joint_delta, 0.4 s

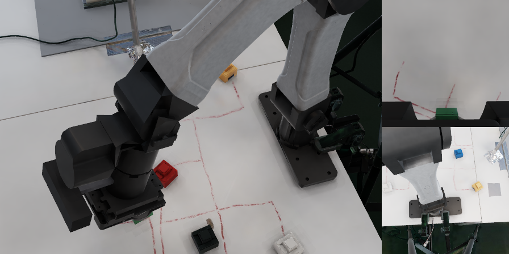R joints 14 93 59 -37 0 -1, 299 72 48, 32 8 -95, 25 -97 0, 29. Camera 310 375 721, -16 -52 -84, -96 29 0

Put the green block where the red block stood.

R514367448415403237494
